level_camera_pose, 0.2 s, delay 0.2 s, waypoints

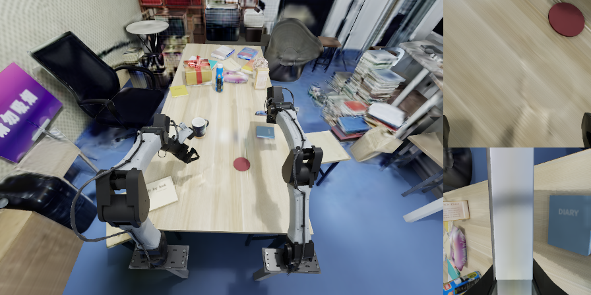R 289 595 725, 31 65 70, -6 74 -66, 18. L -125 639 502, 53 77 35, 70 -16 -69, 98. Camera 802, 2 77 64, 100 -3 0
R572649431531565570494574434018 L469660375553577535570484431098

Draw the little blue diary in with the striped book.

R572650431531565569494574433000 L469660375553577535571483431098
